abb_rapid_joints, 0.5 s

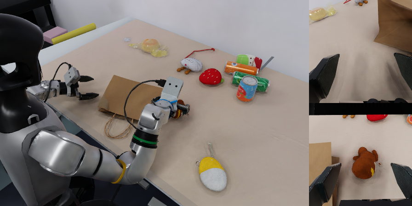R joints -46 -24 -4 -12 32 78 2, 399 -122 86, 80 28 -54, 32 -95 -2, 82. L joints 10 31 15 -25 -16 20 -27, 292 205 36, 90 -34 -28, -40 -90 -18, 82. Camera -70 -476 640, 53 50 -69, 69 -72 0
T_ROB_R: MoveAbsJ [-46.1,-24.3,-4.1,-12.3,31.6,77.5,1.8], vmax, fine, tool0;
T_ROB_R: g_MoveTo 81.8;
T_ROB_L: MoveAbsJ [9.8,31.3,14.8,-24.9,-16.4,19.6,-26.6], vmax, fine, tool0;
T_ROB_L: g_MoveTo 81.8;

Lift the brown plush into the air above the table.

T_ROB_R: MoveAbsJ [-47.1,-24.9,-3.6,-11.3,31.4,77.6,2.0], vmax, fine, tool0;
